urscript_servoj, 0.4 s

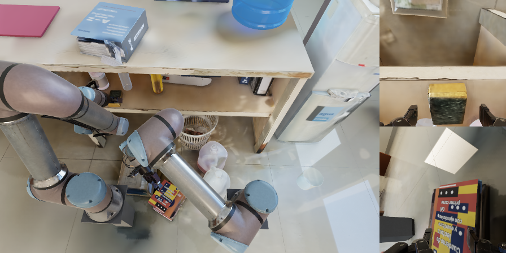R joints 140 -19 79 -96 -86 79, 160 124 126, -57 -59 -57, 21 57 -80, 52. L joints 81 -72 141 -194 -85 -6, 524 385 446, 58 0 -81, 0 100 0, 87. Camera -198 -49 1362, 53 0 -85, 3 -100 2
servoj([2.4470, -0.3266, 1.3856, -1.6670, -1.4993, 1.3754]) # right
rq_move(104) # right
servoj([1.4203, -1.2622, 2.4618, -3.3812, -1.4785, -0.1112]) # left
rq_move(1) # left

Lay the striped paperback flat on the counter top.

servoj([2.4375, -0.2397, 1.2482, -1.5347, -1.4873, 1.4888]) # right
rq_move(105) # right
